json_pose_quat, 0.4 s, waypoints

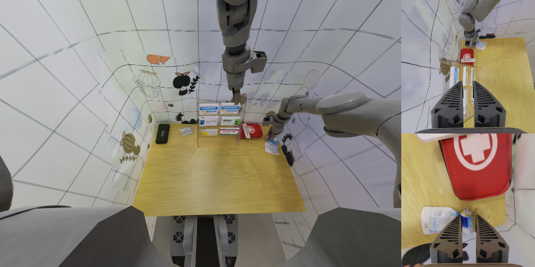R 566 -514 25, 6 -18 -98, 96 -24 11, 43. L 520 -146 402, 23 -27 -94, -97 -4 -23, 31. Base. Head 0 53. Camera 52 25 745, 60 1 -80, 1 -100 0
{"right": {"position": [0.566, -0.514, 0.025], "rotation": [0.089, 0.788, 0.608, -0.029], "gripper": 0.043}, "left": {"position": [0.520, -0.146, 0.402], "rotation": [0.015, 0.698, -0.694, 0.177], "gripper": 0.031}, "base": [0.000, 0.000, 0.000], "head": [0.000, 0.932]}

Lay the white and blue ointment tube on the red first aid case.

{"right": {"position": [0.566, -0.513, 0.025], "gripper": 0.039}, "left": {"rotation": [0.014, 0.697, -0.694, 0.178]}, "head": [0.000, 0.930]}
